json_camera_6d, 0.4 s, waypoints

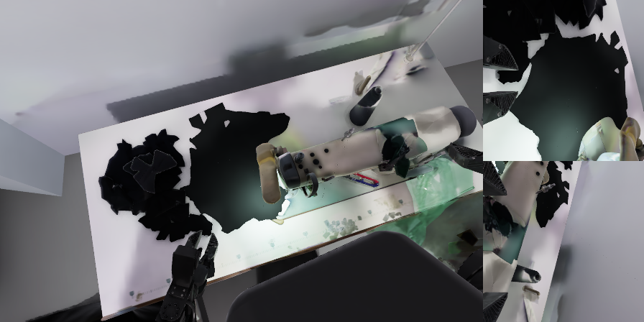R 424 -67 552, -54 -38 76, 76 -60 24, 108. L -93 201 735, 16 -44 88, 98 21 -8, 29. Camera 823, 0 -32 -95
{"right": {"position": [0.424, -0.067, 0.552], "rotation": [-0.361, -0.707, -0.608, 0.763, -0.599, 0.242], "gripper": 0.108}, "left": {"position": [-0.093, 0.201, 0.735], "rotation": [0.148, -0.875, -0.461, 0.975, 0.206, -0.079], "gripper": 0.029}}

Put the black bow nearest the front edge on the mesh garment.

{"right": {"position": [0.424, -0.067, 0.552], "rotation": [-0.361, -0.707, -0.608, 0.763, -0.599, 0.242], "gripper": 0.108}, "left": {"position": [-0.089, 0.185, 0.776], "rotation": [0.155, -0.872, -0.465, 0.973, 0.215, -0.078], "gripper": 0.030}}
